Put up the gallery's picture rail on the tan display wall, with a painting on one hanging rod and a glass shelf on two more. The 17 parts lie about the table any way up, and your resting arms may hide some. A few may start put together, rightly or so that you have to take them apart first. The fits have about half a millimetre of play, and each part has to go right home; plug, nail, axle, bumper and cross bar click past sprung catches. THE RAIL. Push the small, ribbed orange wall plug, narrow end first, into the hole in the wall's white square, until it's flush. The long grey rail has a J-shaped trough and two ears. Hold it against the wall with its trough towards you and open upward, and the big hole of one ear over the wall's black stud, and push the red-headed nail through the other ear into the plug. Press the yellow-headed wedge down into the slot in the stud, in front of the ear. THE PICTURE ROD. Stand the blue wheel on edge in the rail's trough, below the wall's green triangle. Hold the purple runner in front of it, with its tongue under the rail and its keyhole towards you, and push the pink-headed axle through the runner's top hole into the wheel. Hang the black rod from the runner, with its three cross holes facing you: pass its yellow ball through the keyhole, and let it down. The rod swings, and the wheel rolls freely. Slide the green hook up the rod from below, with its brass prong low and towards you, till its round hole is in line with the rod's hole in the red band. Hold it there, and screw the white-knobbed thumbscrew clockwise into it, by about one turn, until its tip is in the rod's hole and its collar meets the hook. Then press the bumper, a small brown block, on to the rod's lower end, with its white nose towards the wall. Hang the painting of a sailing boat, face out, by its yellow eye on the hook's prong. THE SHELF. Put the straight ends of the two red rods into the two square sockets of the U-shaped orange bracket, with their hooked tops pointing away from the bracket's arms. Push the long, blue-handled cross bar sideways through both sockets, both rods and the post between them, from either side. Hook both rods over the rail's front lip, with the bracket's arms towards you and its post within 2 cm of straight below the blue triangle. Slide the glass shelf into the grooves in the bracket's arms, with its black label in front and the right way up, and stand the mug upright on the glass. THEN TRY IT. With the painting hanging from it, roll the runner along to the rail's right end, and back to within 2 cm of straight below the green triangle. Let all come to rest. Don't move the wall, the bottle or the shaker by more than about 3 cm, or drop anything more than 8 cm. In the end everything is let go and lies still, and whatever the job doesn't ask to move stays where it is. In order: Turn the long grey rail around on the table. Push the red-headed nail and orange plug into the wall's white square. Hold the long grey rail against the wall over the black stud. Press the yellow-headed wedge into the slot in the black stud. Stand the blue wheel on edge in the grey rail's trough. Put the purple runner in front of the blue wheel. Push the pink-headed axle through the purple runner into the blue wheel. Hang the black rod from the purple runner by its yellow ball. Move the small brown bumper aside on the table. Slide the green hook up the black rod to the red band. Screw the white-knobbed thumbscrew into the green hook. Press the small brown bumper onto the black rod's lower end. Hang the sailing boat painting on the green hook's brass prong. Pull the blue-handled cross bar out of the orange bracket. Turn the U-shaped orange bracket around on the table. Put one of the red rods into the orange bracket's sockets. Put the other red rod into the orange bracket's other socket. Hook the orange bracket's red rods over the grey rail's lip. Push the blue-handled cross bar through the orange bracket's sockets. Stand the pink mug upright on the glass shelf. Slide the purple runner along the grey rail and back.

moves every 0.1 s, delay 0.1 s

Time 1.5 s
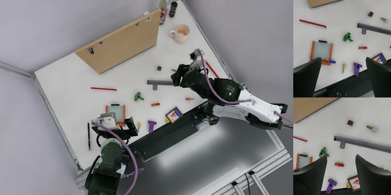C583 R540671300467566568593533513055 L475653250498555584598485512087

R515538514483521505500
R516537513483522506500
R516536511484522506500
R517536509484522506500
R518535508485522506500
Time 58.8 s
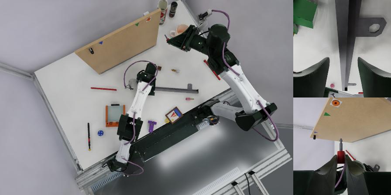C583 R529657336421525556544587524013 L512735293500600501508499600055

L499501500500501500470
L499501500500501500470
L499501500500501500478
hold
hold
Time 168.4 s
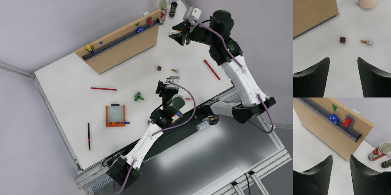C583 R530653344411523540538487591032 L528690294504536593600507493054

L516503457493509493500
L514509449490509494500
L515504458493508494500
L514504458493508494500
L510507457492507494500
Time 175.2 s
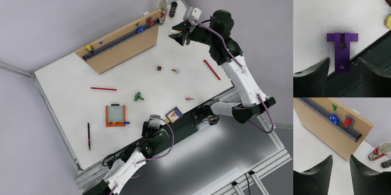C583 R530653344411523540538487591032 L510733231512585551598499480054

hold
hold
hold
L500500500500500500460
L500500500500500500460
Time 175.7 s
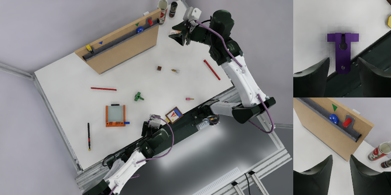C583 R530653344411523540538487591032 L510733232512585551598499479044

L500500500500500500460
L500500500500500500476
L500500500500500500475
L500500500500500500475
L500490500
L500480500
L500470500
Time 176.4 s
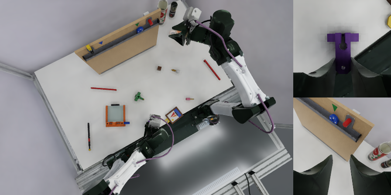C583 R530653344411523540538487591032 L510733231511585551598499479026

L501461501
L503465503
L501477501
L498488499
L499491499
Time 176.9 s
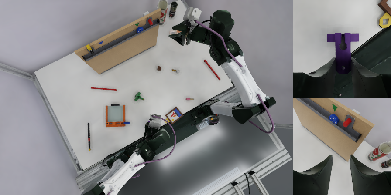C583 R530653344411523540538487591032 L509726231511586550598500479026

L501490501
L502489502
L503489502
L504491503
L502495502
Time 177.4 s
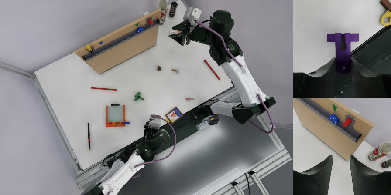C583 R530653344411523540538487591032 L510724231511585551598499479026

hold
hold
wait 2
R495505494496500501506 L499497507502504504490
R490511488491499502506 L498494513504508508490
R486519480486499503505 L496490522506513513490
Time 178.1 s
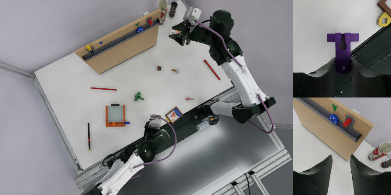C583 R530653343411523540539488592037 L510723232512585551597501476026

R481524473481499504500 L494489527508516518490
R479525467478499505500 L490490530509517521490
R480522464477500506500 L489489530509518523490
R487511472483501505500 L490492524507513518490
R488510472483501505500 L491490525507513519490
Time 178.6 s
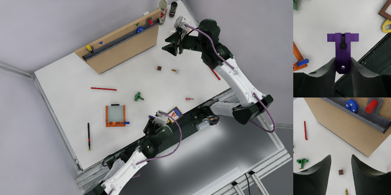C583 R523665334410530531536511593038 L509719240508583555590518460026

R487511471482502505500 L490489526507513520490
R489510474484501504500 L491491523507511517490
R488514470482501504500 L490490524506511518490
R488514469481502504500 L489489525506512520490
R491512473484502503500 L492490523506510517490
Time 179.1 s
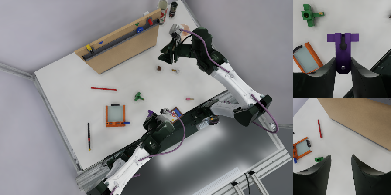C583 R518672324409533525535531588038 L507715248502580559578536449026

R490513469482502503500 L491489525506511519490
R490512469481502503500 L490488526505512520490
R492510473484502503500 L492489524505509517490
R492512469483502502500 L492487525505510518490
R492513468481503502500 L491487525505511520490
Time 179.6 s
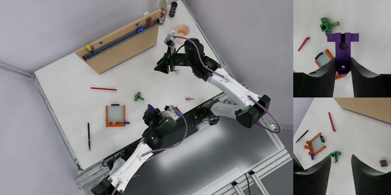C583 R514681312409538516536552578038 L505711256496577563560553440026

R494510473485503502500 L492489522504509518490
R493512471483503502500 L491488525504510520490
R492513471482503501500 L491486527504511522490
R490515471483503501500 L490483531504512525490
R488514472484503501500 L490481533504513527490
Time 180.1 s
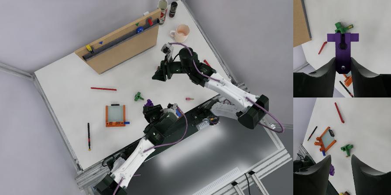C583 R512688302410542510538566565038 L503707263490575566541564434026

R487509482489503501500 L490481533503513528490
R486506489492503502500 L490481533502513528490
R489502496496503502500 L490480533501513528490
R493503499497502501500 L490481531501512528490
R497504500 L492485523501509522490
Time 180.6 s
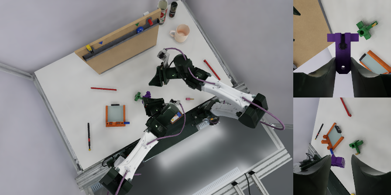C583 R508691295409542506538573557038 L500700275480570569509571430026

R498503499 L494488519501507520490
R498503499 L495489518501506518490
R498503499 L495489518501505517490
R498503499 L494490516501504515490
R499503499 L495492514501503513490
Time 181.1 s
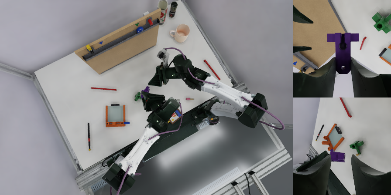C583 R507691296409542507538574556038 L499696281474566570486570430026

R500502499 L495492513501503512490
L496493513501502512490
L496494512501502512490
L496494512501501511490
L497496508502500508490
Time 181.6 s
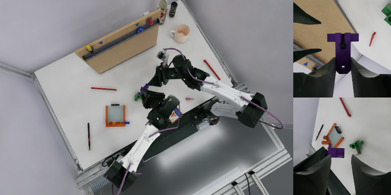C583 R507692295410542507539574555038 L498694285471564571474566430026

L497497506502499505490
L497498504502499504490
L498499504503498503490
L498499504503498503490
L498499503503498502490
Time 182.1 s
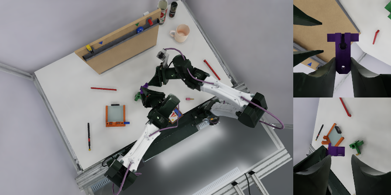C583 R507692295410542507539574555038 L498693286469563571470565430026

L498500503502498502490
L499500502
hold
hold
hold
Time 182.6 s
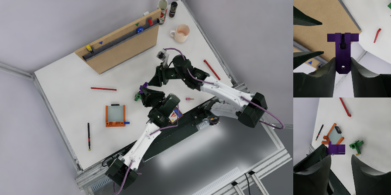C583 R507692295410542507539574555038 L497694286466561572470565431026

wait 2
R499500499
R499502498
R498503498500501501500
R497505499
R496505500
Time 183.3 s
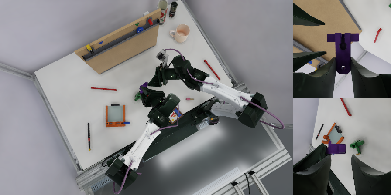C583 R507693294410542506538574555038 L497693287466561572470566431026

R495503501500502502500
R494503502
R493506502
R492506503
R491506503
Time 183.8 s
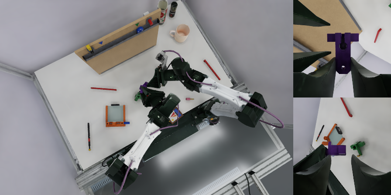C583 R505694294409540507537575555038 L497693287466561572470566431026

R492506503
R492505503
R493503504
R493502504
R495502503
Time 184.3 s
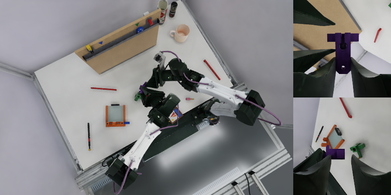C583 R503695294409541508538575554038 L497693286466561572470565431026

R496501502
R497500501
R497500501
R497500501
R497500501
R498500500
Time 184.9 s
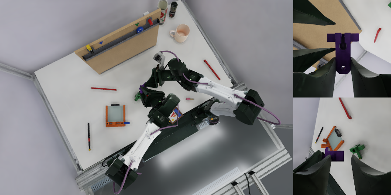C583 R502696295409541508538575554038 L497693286466561572470565430026

hold
R499498500
hold
hold
hold
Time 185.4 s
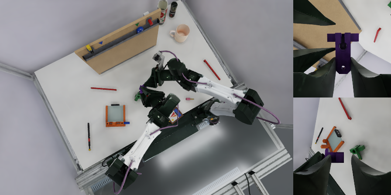C583 R502696295409541508538575554038 L497693286466561572470565430026

hold
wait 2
R501500499500500500462
R501501499500500500462
R501501499500500499476
R501501499500500499488
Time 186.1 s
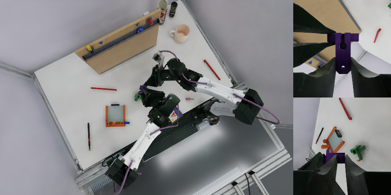C583 R502695295409540508538575554013 L497693286467561572470565430026

R501501499500500500487
R501501499500500500487
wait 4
L500499500501500500525
L500499500501500500525
L500499500501500500524
L499500498
L498501498
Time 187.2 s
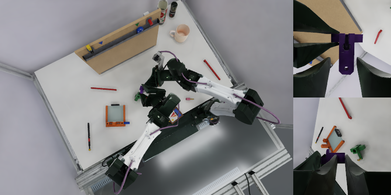C583 R502696295409541508538575554014 L498693287467560573471567432050

L498501497
L498501497
R500498502 L498501497
R500497502 L498501497
R500497502 L502494488
R500497502 L507487479
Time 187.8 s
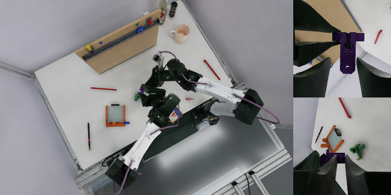C583 R502696294409542508539575554014 L497693287467560573471567431050

R500497502 L510480471
R500498501 L513475468
R499498501 L507479478
L500487487
L495496494499497501500
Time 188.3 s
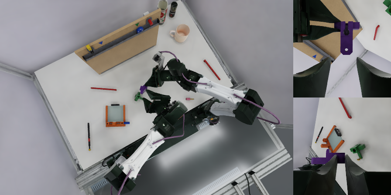C583 R502696294409541508539575554014 L503686278469560574469567432050

L495499497
L497499499
L497498500
L498498501
hold
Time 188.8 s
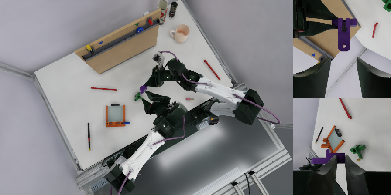C583 R502696294409541508538575554014 L502686277467561572469566431050

hold
hold
L499502501
L499502501
L500502501
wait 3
L505509503498500496489
L510517505497501491489
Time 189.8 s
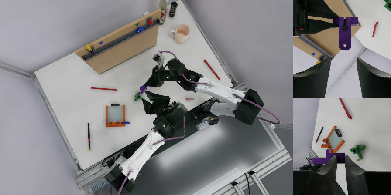C583 R502696294409541508538575554014 L501685277467561572470566431049

L519527508495502485492
L528534510494503479500
L536541511492504475500
L541543512491505472500
L534533509493505476500
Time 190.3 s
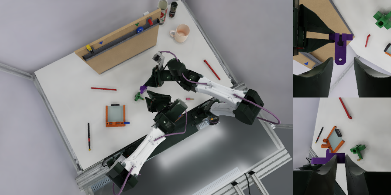C583 R502696294409541508538575554014 L507695280478570568481565427040

R498498509498503502490 L537531509493505475500
R497496518495507504490 L541531509493505473500
R496496517495507504490 L535527507494505478500
R495495526493511506490 L539529506493506476500
R493493532491513509490 L543528506493506474500
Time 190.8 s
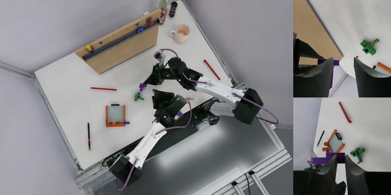C583 R501695298408538511538577551014 L515704283494577563493563423040

R493489542488517512490 L548530506491507471500
R494487550486520514490 L551534505489507469500
R495489537489515512490 L541526502491507476500
R497486537490515514490 L543521501492507475500
R498483540490516515490 L545519500492508473500
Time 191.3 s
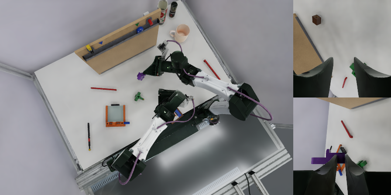C583 R500693311407530523536586535014 L526713285516582556506556417040

R499487534491513512490 L539516500493507477500
R503488538490514514490 L540519498491508476500
R504487541489515515490 L542520496490509475500
R503487534491513514490 L537516495491509479500
R507487538490514515490 L539516494490510478500
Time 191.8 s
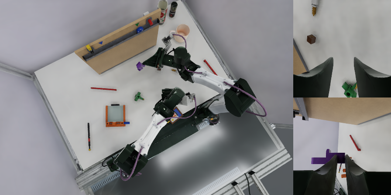C583 R500689323408519534527594521014 L536718286536580549515547413040

R509484540490514517490 L541515492490511476500
R509486533492512515490 L536511492491510479500
R511487538491513515490 L538510491491511477500
R511485538491513516490 L540509489489512475500
R508485540492511516490 L543509487488514472500
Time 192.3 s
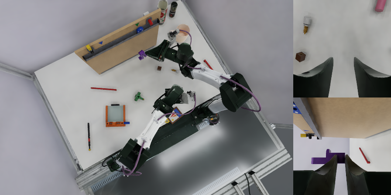C583 R503685336411507546512599508014 L546722286556574538518534408040

R507486543493511515490 L543509484486515471500
R501485537496508512490 L541506481486516471500
R497486530497506509490 L540503478485518471500
R497488520499504506490 L537502476486519472500
R499491513499503504490 L534502474486519473500
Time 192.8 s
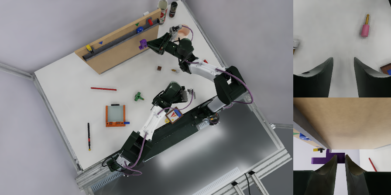C583 R504683347415501552502600501014 L556726284575562523516517403040

R502495509499503503490 L526499477490516479500
R502497509499503502490 L523499478492514482500
R502497509499503502490 L520500479493513485500
R502498508499503502490 L518503479494512487500
R502498508499503502490 L515505480494511490500
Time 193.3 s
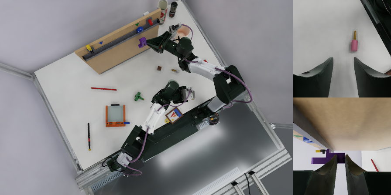C583 R504682348415500553500600501014 L564727281587548509508504400040

R502499505 L513505481496510491500
R501499503 L513505482497510492500
L514505483497509493500
L513508482497509494500
L512505482497509494500
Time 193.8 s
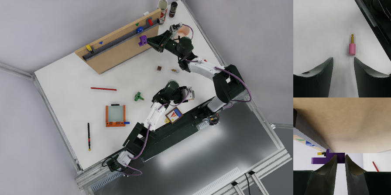C583 R504681350416499555499600500014 L565729281589545507507502400040

L512501483498509494500
L511498483499509494500
L511497484499508494500
L510497484499508494500
L510498484499508495500
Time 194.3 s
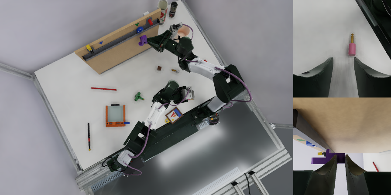C583 R504681350416499555499600500014 L566730281590544506506501400040

L508500484499508496500
L506502485498506497500
L503503488498505498500
L500503494
hold
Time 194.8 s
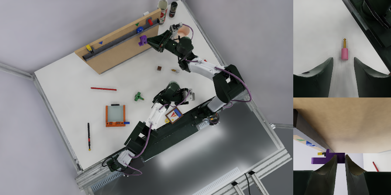C583 R504681350416499555499600500014 L568730277592540499499499400040

hold
L499500502
L499500502
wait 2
L502503501
L504506501
L505508502
L506508503
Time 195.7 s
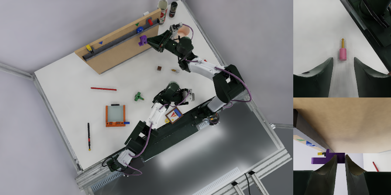C583 R504681350416499555499600500014 L568731276592540498498498400040

L507505503
L508502504502498500500
L509501506502498500500
L508500507502497500500
L506500508502497500500
